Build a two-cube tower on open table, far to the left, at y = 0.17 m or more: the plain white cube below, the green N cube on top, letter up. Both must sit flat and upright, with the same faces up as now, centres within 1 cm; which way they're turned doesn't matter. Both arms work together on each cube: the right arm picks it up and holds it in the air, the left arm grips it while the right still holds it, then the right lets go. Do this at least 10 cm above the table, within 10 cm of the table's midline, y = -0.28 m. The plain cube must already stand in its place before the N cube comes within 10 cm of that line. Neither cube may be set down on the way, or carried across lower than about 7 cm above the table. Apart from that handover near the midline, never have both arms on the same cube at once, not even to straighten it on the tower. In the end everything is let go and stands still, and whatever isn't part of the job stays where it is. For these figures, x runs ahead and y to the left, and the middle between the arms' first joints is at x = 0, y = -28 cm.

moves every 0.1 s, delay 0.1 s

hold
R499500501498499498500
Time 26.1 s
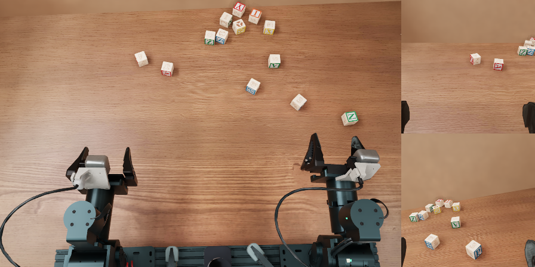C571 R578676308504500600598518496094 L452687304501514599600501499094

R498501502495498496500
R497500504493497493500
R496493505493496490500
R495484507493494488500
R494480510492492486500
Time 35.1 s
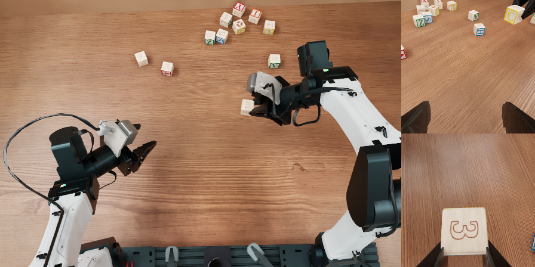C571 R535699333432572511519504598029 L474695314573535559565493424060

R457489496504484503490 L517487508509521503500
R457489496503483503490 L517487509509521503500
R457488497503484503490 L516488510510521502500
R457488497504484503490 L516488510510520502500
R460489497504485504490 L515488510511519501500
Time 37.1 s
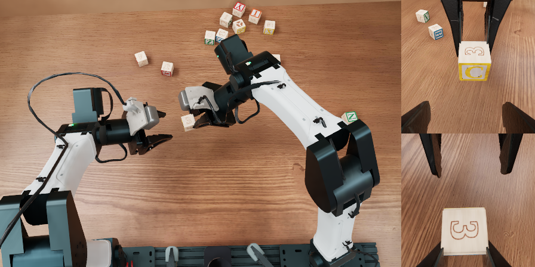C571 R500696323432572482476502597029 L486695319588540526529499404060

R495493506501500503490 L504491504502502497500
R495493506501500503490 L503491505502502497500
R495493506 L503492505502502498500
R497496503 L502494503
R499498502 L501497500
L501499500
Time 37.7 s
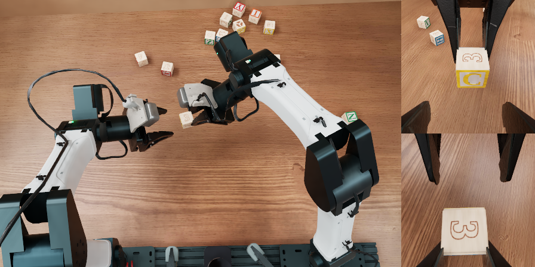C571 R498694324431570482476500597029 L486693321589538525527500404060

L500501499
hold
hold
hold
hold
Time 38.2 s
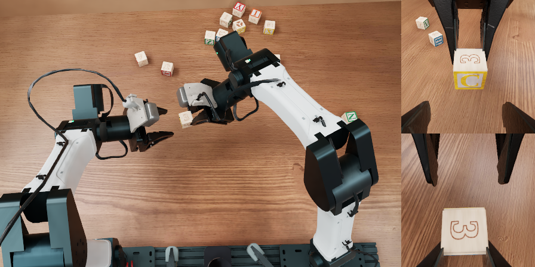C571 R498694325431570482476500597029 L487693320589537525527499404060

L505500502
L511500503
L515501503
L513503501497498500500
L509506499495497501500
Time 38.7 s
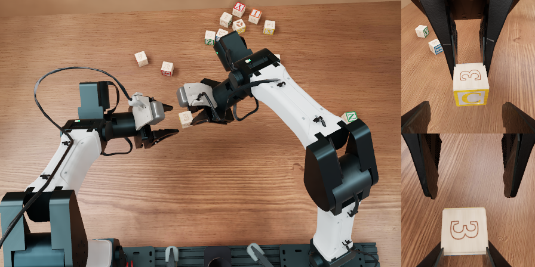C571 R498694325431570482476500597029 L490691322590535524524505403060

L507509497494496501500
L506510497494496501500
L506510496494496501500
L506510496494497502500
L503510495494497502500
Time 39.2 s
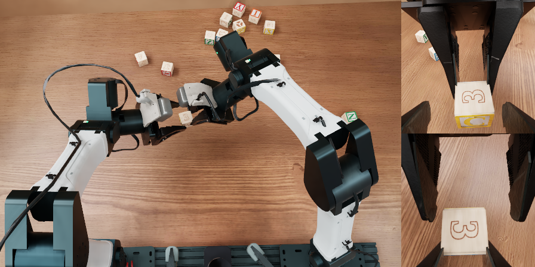C571 R498694325431570482476500597029 L495691323591535524524504403060

L500510496495497502500
L498509497496497502500
L498509496497497502500
L499509496497497502500
L499509496497497502500
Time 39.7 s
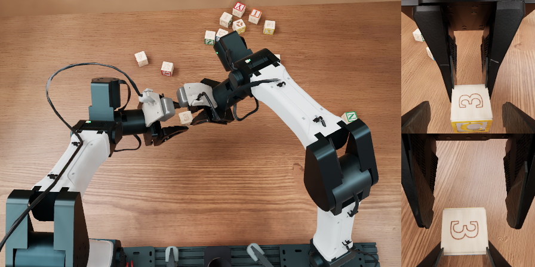C571 R498694325431570482476500597029 L495691323590536524525502403060

L499507497497498501500
L499503498
hold
hold
L499498500
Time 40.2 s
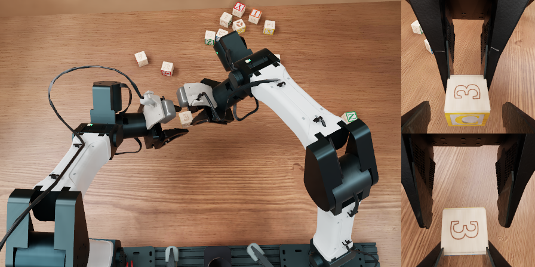C571 R498694325431570482476500597029 L495694322589538524527499404060

L500498500
hold
hold
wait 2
L500499500500500500460
L500499500500500500460
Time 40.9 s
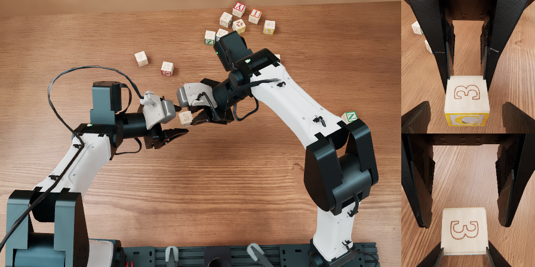C571 R498694325431570482476500597029 L495694322589537525527500404049

L500499500500500500480
L500499500500500500490
L500499500500500500490
L500499500501500500490
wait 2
R500501500500500499533
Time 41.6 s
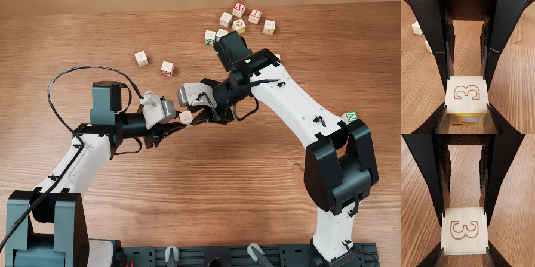C571 R498694325430570482476500597029 L495693322589538525527500404029

R500501500500500499533
R500501500500500499519
L500502499
L500502499
hold
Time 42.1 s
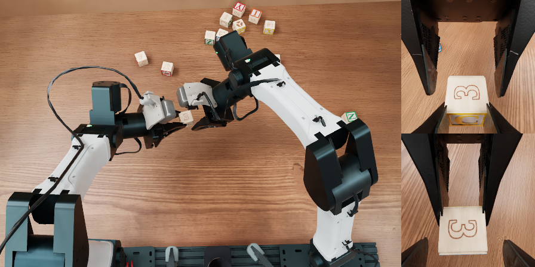C571 R498694325431570483476500597060 L495693322589537525527501404029

R506500502 L494501499
R512500503 L488501497
R523500506 L477500495500499500490
R535500510 L468498495502497499490
R541501511503505502500 L462495498505493499490
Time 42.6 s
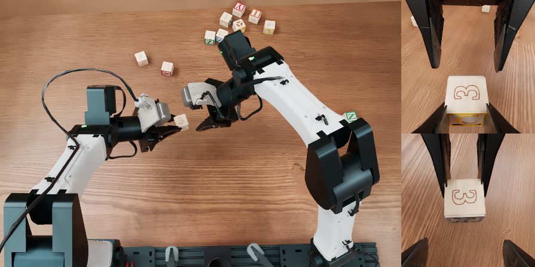C571 R503694325432571482477503597060 L490695320588539525529496404029

R541502509504510503500 L460494499506490499490
R542503500502515502500 L460497500504487499490
R543498495501518502500 L460499502502485499490
R544496495500521502500 L460500504501483499490
R544500494499523501500 L460500506500482499490
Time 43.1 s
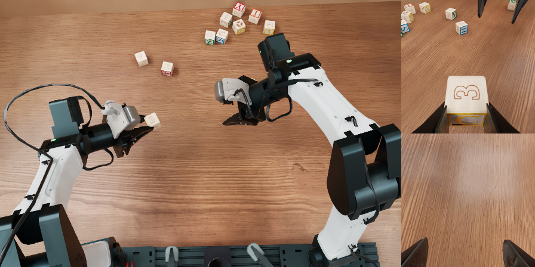C571 R520697330429571497494498600060 L473694321582538544546502411029

R544504493497524501500 L459502506498482498490
R544505492497524500500 L458504506496481498490
R545506493497524500500 L457505507496480498490
R545506494497524500500 L457504507497480499490
R545507493497524501500 L457505507496480498490
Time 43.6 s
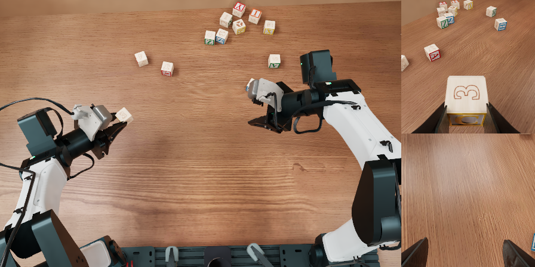C571 R538699331431570519525498597060 L456694324568536563567503426029

R544507493498524501500 L456506506496479498490
R544507493498524501500 L456506506496479498490
R544507493498524500500 L456507506495479497490
R544508493498524500500 L455508506495479497490
R543509492498524500500 L454510506495478496490
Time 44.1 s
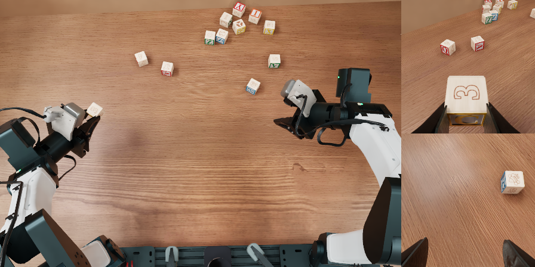C571 R557701332440570540554498584060 L439694328550535580584505445029

R543510492498525501500 L454513506494478496490
R543510492498525501500 L454515505493477495490
R544510492498525501500 L453515505494477495490
R543510492498524501500 L451514505494477495490
R543510492498524501500 L451515505494477494490
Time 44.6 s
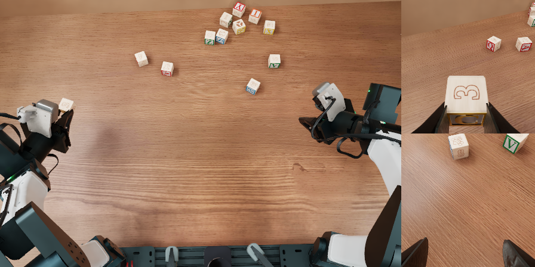C571 R576704333456570557578498562060 L421694331528534590595505469029

R543510492498524501500 L450513506495476495490
R543510492498525501500 L449512507496476497490
R542511491498525501500 L447513508497476497490
R542513491498525501500 L449520508497478497490
R542514490497525501500 L451524508498479498490
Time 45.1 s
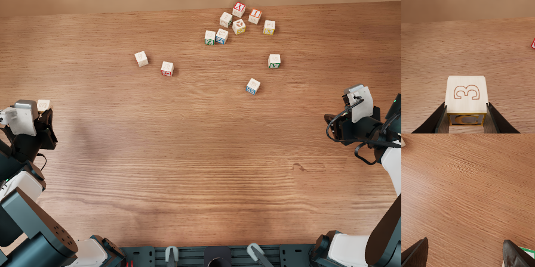C571 R595706333476569568594498535060 L406700332505536593600502494029

R537515489497521502500 L460530507498485498490
R530517489496517502500 L468532506498490498490
R520516489496512502500 L476526504498493499490
R512513490497508502500 L481521504499495500490
R508510491498505501500 L484516505500496501490
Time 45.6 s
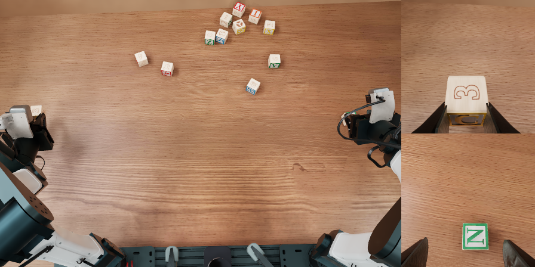C571 R608708333491570571599499514060 L397711334495538592600500506029

R506508492499503501500 L486518504499496500490
R505508493 L486517503499496500490
R504507494 L487514503499496500490
R502505494 L488511502499496500490
R501503495 L488509502499496500490
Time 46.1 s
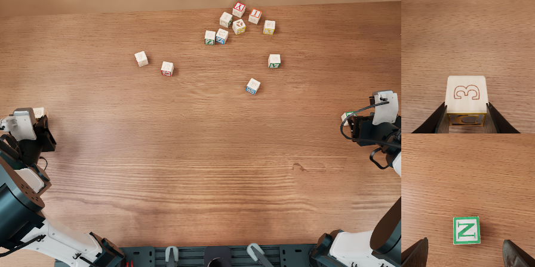C571 R610710332493571571599500510060 L396717334494538593600500506029

R500503496 L489510502500497500490
R500503496 L489513502499497499490
R500503496 L490514502499497499490
R499504495 L490510502499497499490
R498504495 L489506502499497500490
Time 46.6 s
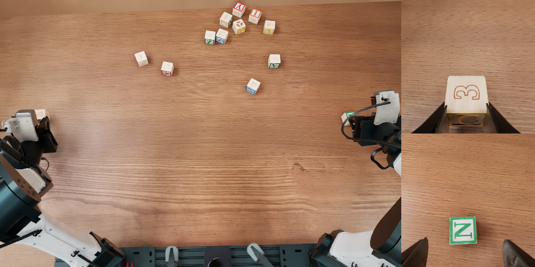C571 R611709332494570571600499510060 L396720335494537593600500507029

R497503496 L489504502499497500490
R498501498 L489504502500497500490
L489504502500497500490
L490504502499497500490
L491502502
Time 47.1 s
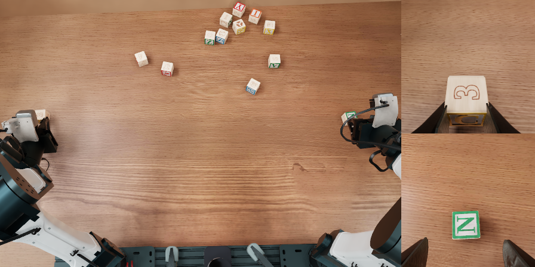C571 R611711331493571570600500510060 L395721335493538592600500507029

L493500501
R500498500 L496502500
L498503499
R500498500 L500502500
R500498500
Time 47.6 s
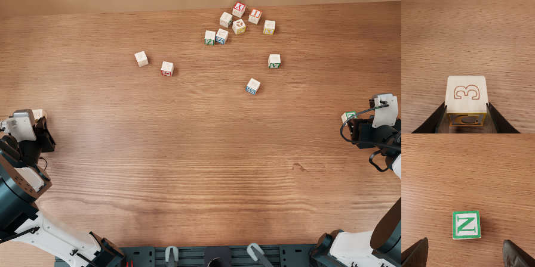C571 R610711331493571570600500510060 L393721335491538592600501509029

hold
hold
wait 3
L501502500
L501503500500500499490
L501505499
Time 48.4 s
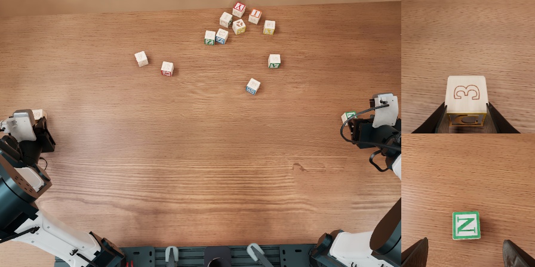C571 R610710331493570571600500510060 L393722335491538592600500509029

L501504499499500499490
L501504499
L501504499
L501505499499500499490
L501505499
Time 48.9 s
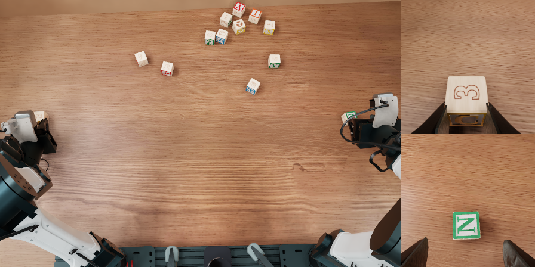C571 R610710331493570571600500510060 L393724335492540591600499510029

L501504499
L501506499499500499490
L502508498
L500500500500500500490
hold
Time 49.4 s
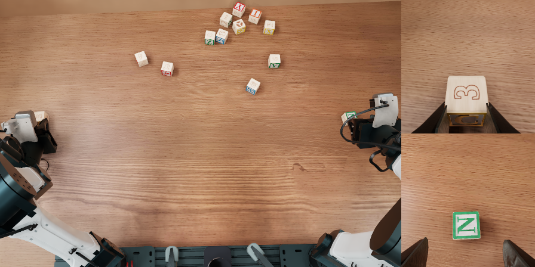C571 R610710331493570571600500510060 L393724335492540591600499510029

hold
hold
R500505503500499500500 L500499500500500500532
R499509505500498500500 L500498500500500500532
R499521508499496500500 L500498500500500500518
R497533508498494501500 L500497500
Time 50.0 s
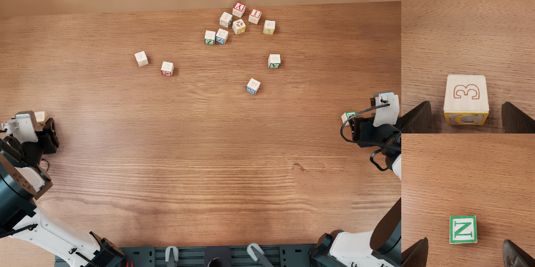C571 R611710332494569572599498510060 L393725335492540591600498510059

R495536505497495502500 L499492498
R494533503497496502500 L499487496
R494526500498498502500 L500475490
R494522499498498502500 L502464485503500503500
R494516499497498502500 L511461481503501503500
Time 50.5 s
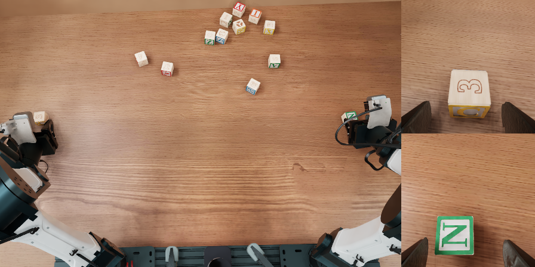C571 R612720334492569572599498513060 L393722333491542590599496511059

R494512499497499502500 L519469480502503502500
R495509500 L521479484502504502500
R495509500 L521486487502503502500
R495509500 L522491488501503501500
R495509500 L521492489500503501500
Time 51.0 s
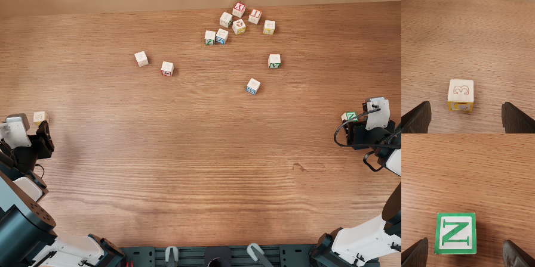C571 R612721334491569572599499513060 L396712327490540591599498512059

R495507500 L519493491
R497505501 L517494492
R499502501 L516497493
L516498494
L517497494
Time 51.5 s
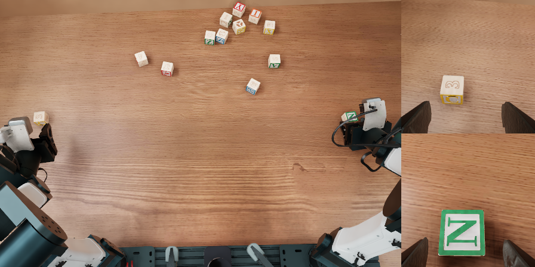C571 R611723334490570570599500515060 L399709325489540591599498512059

L517497494
L515498494
L512500495
L511502496
L510502497
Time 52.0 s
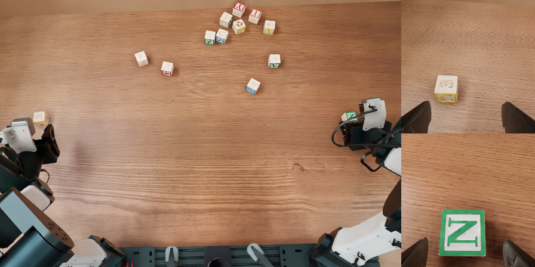C571 R611723334490570570599500515060 L401708324490539591599499511059

L510502497
L507501498
L504500498
L502500499
hold
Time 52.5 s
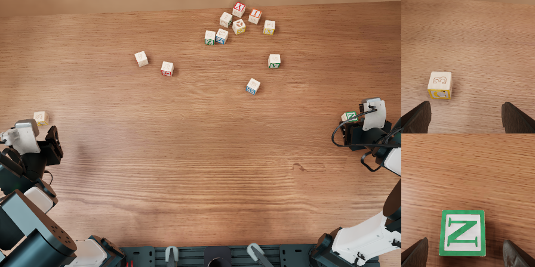C571 R611723334490570570599500515060 L404708323491540591599498511059

hold
hold
R500500500500500500460 L503499500
R500499501500500500460 L506499500500501500500
R500499501500500500479 L511498500500503500500
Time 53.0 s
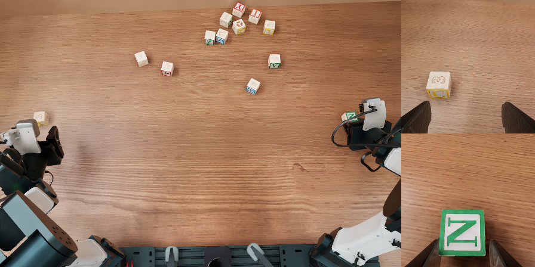C571 R611723334490571570599500514034 L404708323491540591599499510059

R500499500500500500490 L514498499500505500500
R501493500501500500491 L520497499500509500500
R501487500501500500491 L524495500501513500500
R501472501 L529493501502516500500
R502459502 L531492501502518501500
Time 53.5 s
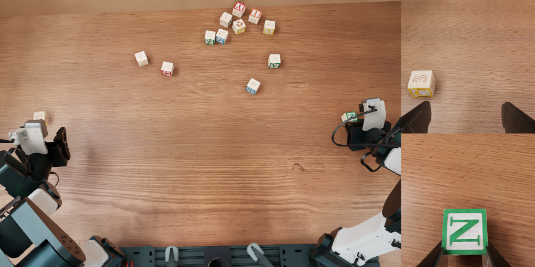C571 R610723333489572568599502514029 L411708322499541591600498502059

R502446507505495497490 L532492501503519501500
R502440510507491496490 L531490501504519501500
R493443509507485496490 L530489502504519501500
R484447507508481496490 L530488502504519501500
R473456506509479496490 L529486503505519502500
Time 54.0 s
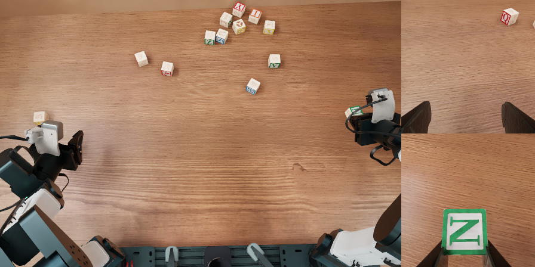C571 R607709332482575564598505521029 L423708321518543589598496482059

R465462506509477497490 L527483505506519503500
R458471505508476498490 L526480507507519503500
R457476504509477498490 L524479508508518503500
R456479503509478498490 L524479507508518502500
R455481501508478498490 L525480506507518502500
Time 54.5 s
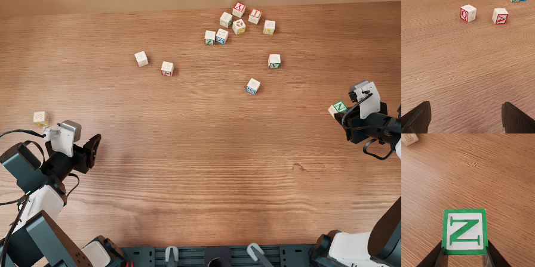C571 R592702332466573559588504546029 L435707320537543582592495461059

R455483499506478499490 L525479507507518502500
R455484499506478500490 L524479507508518502500
R456483501507479500490 L523479507508518502500
R456482502508479500490 L524480507508518501500
R456482501507479500490 L524480507508518501500
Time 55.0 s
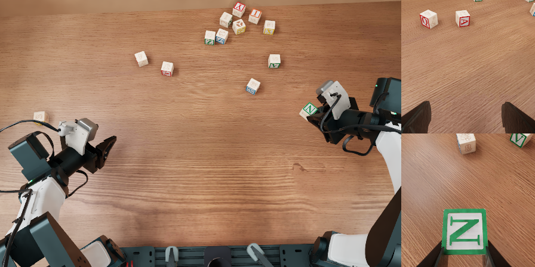C571 R573701330451573547572504569029 L447704319554542572581495442059

R456483501507479501490 L525482506507518500500
R456484501506479501490 L525484506507518500500
R455487500505479502490 L524485506507518499500
R455489500504479502490 L524485506506517499500
R456490499504480502490 L524485507506517499500
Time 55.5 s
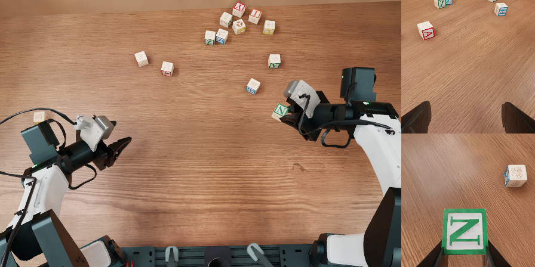C571 R553698329439572532549502587029 L459701318570542558565496424059

R456490499504480502490 L525485507506517499500
R456490499503480502490 L525486507506517498500
R455490499503480503490 L525486506506517498500
R455490500503480503490 L525486506506517497500
R455490499503479503490 L525485507506517497500
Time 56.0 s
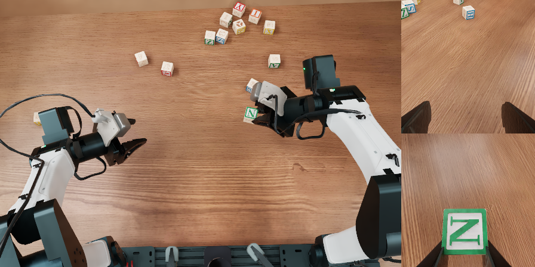C571 R536697327433572517527502596029 L469699318580542543548496413059

R455490499503479503490 L525486507506516497500
R455490498504479503490 L525486507506515497500
R455491498504480504490 L525487507506513497500
R455491498503480504490 L525487509505509497500
R456491498502480504490 L525488509503505496500
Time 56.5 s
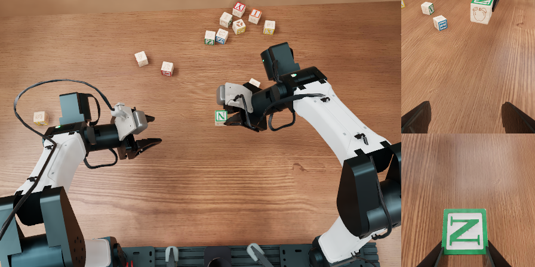C571 R518696326431573499500502600029 L480697317587541527530500405059

R470491500503485504490 L516490509501502496500
R473491500503487505490 L513493506497500496500
R474491500503489504490 L512494505497499496500
R471492499502489504490 L513495504497499497500
R474493498501491504490 L513497502495499497500
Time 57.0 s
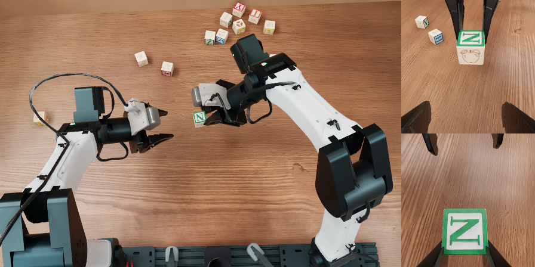C571 R505696325432572487482501598029 L487695320589538525525505403059

R479494499501494504490 L513498503496498498500
R485494500501496504490 L511498503496498498500
R490494499500497503490 L509499501495498498500
R494493501500498503490 L508499502496498498500
R496494501500499503490 L507499502497499498500
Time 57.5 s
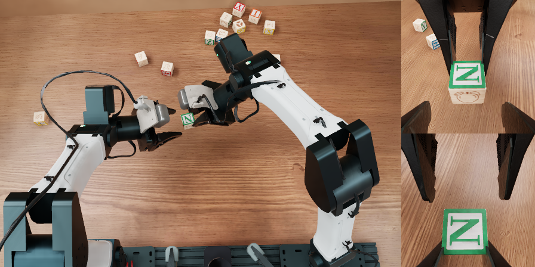C571 R499695324433572483476500597029 L492695321589538525526503403059

R496494500500499503490 L507499502497499498500
R497495500500499503490 L507499503497499499500
R497495500500499503490 L507500502497499499500
R497495500 L506500502497499499500
R498496500 L503500502497499498500
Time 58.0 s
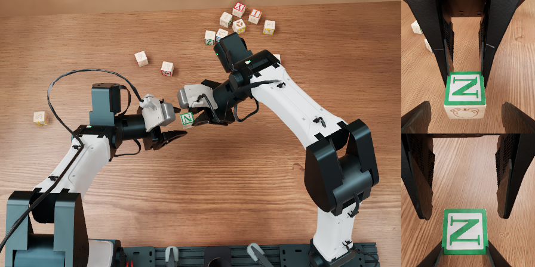C571 R499695324432571483476500597029 L495694322589538525526503403059

R499497500 L501500501497499498500
hold
hold
hold
hold
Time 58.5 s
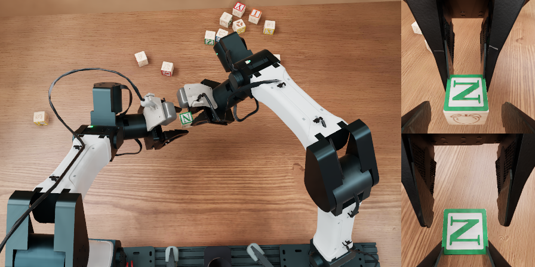C571 R498694324431570483476500597029 L495694322589538525527502404059

hold
hold
L500501500499501499460
L500501500500501499460
L501501500500501500480
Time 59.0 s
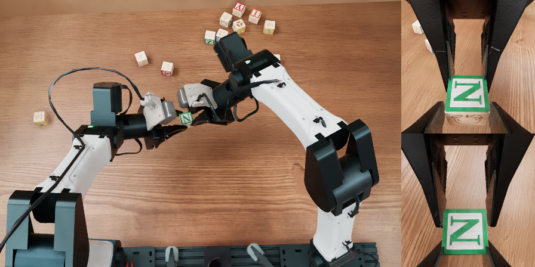C571 R498694324431570483476500597029 L495694322589538525527500404034

L501500500500501500490
L500500500500500500490
L500500500500500500490
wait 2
R500499500500500500533
R500499500500500500533
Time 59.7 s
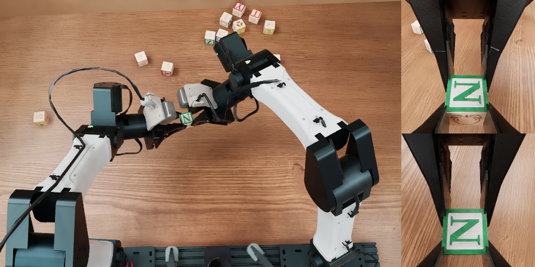C571 R498694324431570483476500597035 L495694322589538525527500404029

R500499501500500500519
R500500500
hold
hold
R505501501 L494499499
R510501502 L488499497
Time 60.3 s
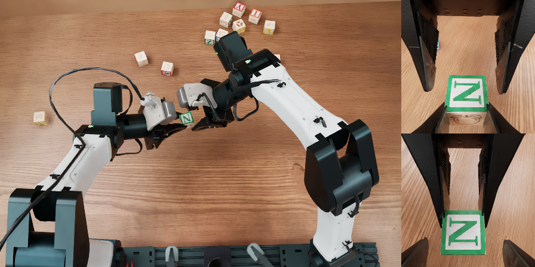C571 R498694325431570483475499597060 L495695322589538524527499404029

R519501505 L477498496502499500490
R529500509 L467495497504497500490
R535500513 L462493500507492500490
R535500513 L460490502509488500490
R530500512503498501500 L460492502507485501490
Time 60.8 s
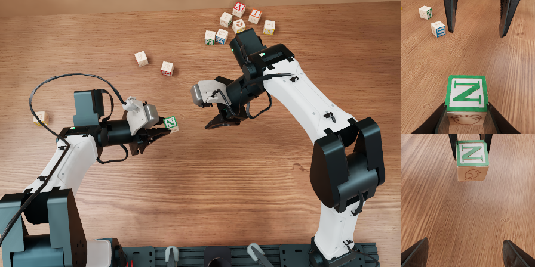C571 R508694326431571482477502597060 L484697320587539530534495406029

R525501510503498501500 L460496503504484501490
R518503508502498501500 L460498505503483500490
R514505506 L458500506501481500490
R508506504 L458500505500480500490
R505506503 L458500506499480500490
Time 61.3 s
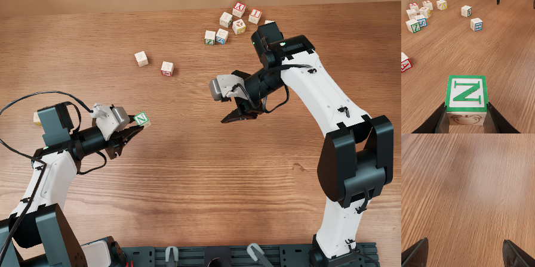C571 R516692329431570483475499597060 L467696322577537552555501416029

R503506502 L458501506498479500490
R503506502 L457502507498479500490
R503506502 L456503506497479499490
R503506502 L455503506497478499490
R502505501 L455504506497478499490
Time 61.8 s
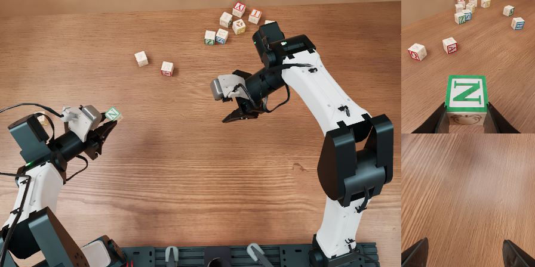C571 R516693330431570483474499597060 L449696325562535570575503433029

R501502500 L455505506496478499490
L455507505496477498490
L454509505496477498490
L454511505494477497490
L453511505494476496490
